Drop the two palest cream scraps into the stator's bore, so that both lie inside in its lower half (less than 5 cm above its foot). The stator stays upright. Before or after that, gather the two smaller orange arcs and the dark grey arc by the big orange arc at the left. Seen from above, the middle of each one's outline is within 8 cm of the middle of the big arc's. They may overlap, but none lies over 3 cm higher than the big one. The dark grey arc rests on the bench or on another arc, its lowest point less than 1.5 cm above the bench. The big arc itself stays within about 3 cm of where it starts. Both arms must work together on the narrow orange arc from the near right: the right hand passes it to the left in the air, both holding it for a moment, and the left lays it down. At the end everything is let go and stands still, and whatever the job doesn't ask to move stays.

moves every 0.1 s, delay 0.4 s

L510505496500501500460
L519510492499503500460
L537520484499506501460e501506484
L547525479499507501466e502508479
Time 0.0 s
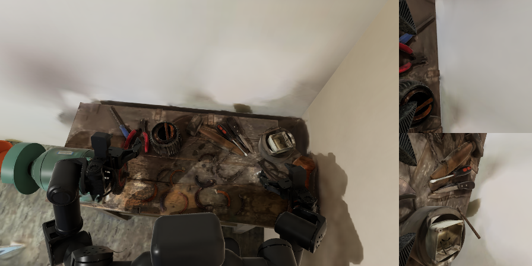C565 R566754331477557579596500528095e557747213 L423725353513551585599501484095e387736253

L555532473497510502482
L557533474497512501491
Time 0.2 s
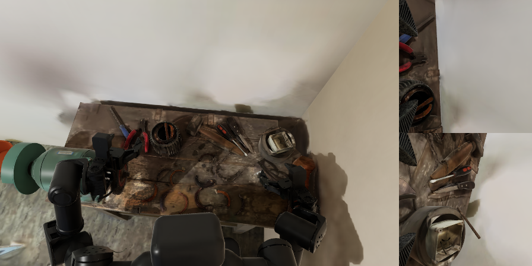C565 R566754331477557579596500528095e557747213 L427726352514552584598501483077e388737251

L558534474497515501500
L556535474496517501500e494499485
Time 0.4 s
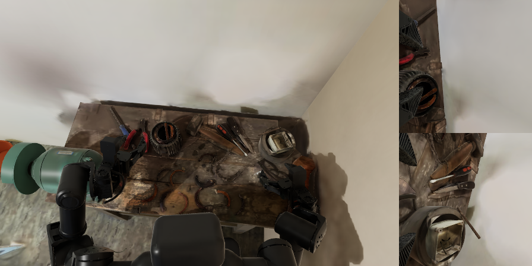C565 R566754331477557579596500528095e557747213 L433729349516551584598501480056e389738249

L554536474496520502500e477488490
L551541473496522505500
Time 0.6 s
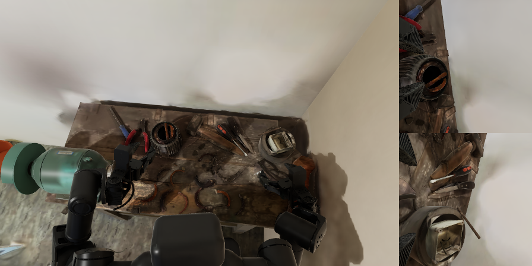C565 R566754331477557579596500528095e557747213 L446737343523553581596503471044e392741245

L551542473495525504500
L551542474494528504500e476478521
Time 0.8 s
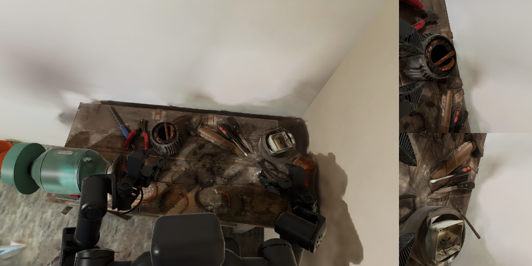C565 R566754331477557579596500528095e557747213 L458743338533555577592502460043e392742242

L546543477494529505500e479476532
L545544478495531506500
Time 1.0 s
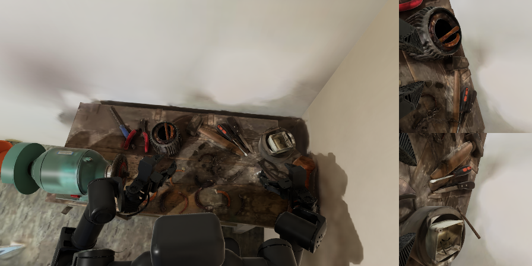C565 R566754331477557579596500528095e557747213 L467751333542558570584504446043e388740241

L543542480495530505500
L541541481495528505500
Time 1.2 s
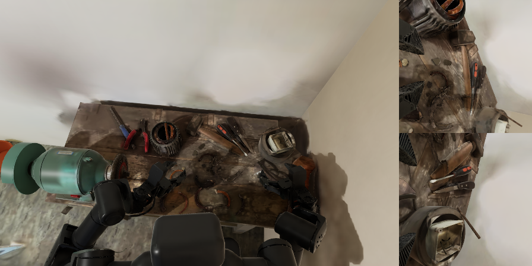C565 R566754331477557579596500528095e557747213 L478759327554561558572503430043e385736245

L528533491497517504500
L518525498499508502500
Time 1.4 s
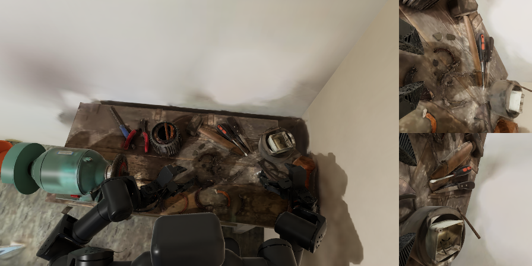C565 R566754331477557579596500528095e557747213 L488768322563565542554502416043e382732251

L508513501
L503505499
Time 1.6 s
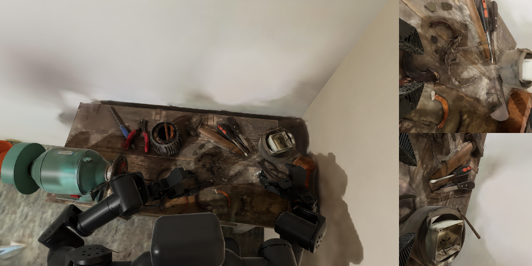C565 R566754331477557579596500528095e557747213 L494775318567568530541501409043e383731257

hold
hold
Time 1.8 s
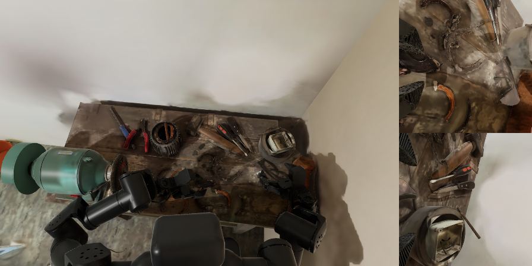C565 R566754331477557579596500528095e557747213 L500782317568570522530500405043e386730262

hold
R492505494498498499460 L503504502
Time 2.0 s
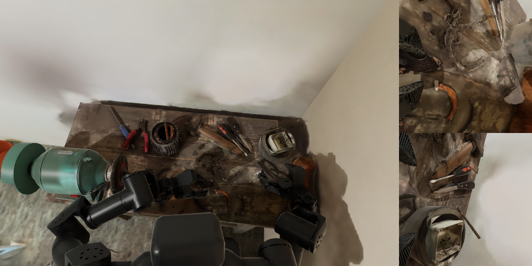C565 R566754331477557579596500528095e557747213 L500783316568570521530500405043e386730262

R484510488497495498460 L505508503500502500500
R472518477495492498460 L505511502
R464524469493491497460 L503511503
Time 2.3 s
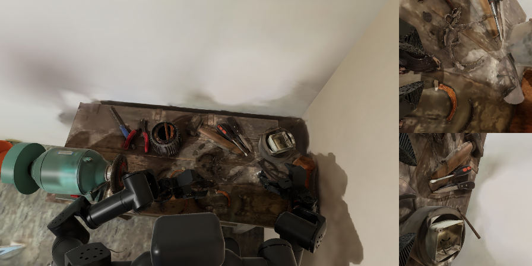C565 R566754331477557579596500528095e558747212 L500783316568570521530500405043e386730263

R457528464493492497466e505482462 L502509500
R454529462494493498477e502478458 L501507499
